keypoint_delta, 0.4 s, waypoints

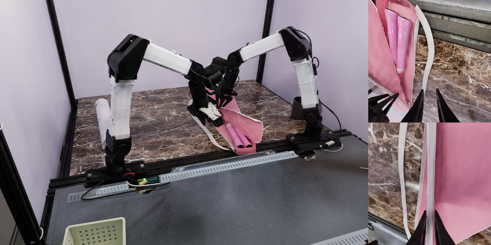R 167 551 1141, -26 96 -4, 87 25 42, 13. L 88 521 946, 24 95 20, -82 31 -48, 23. Camera 618, 0 49 87, 100 0 0

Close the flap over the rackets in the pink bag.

R485492491506505505522503512 L444493529527497491517487513
